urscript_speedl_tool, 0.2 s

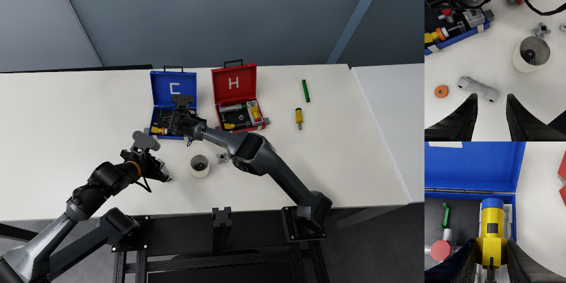R -99 868 559, 2 82 58, 100 1 -5, 33. L -174 746 319, 32 83 46, 85 -4 -53, 30. Camera 922, 0 88 47, 100 0 0

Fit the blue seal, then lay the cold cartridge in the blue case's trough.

speedl(in_tool([0.001, -0.001, -0.003, 0.00, 0.00, 0.00]), a=5) # right
rq_move(208) # right
speedl(in_tool([0.000, 0.000, 0.000, 0.00, 0.00, 0.00]), a=5) # left
rq_move(178) # left
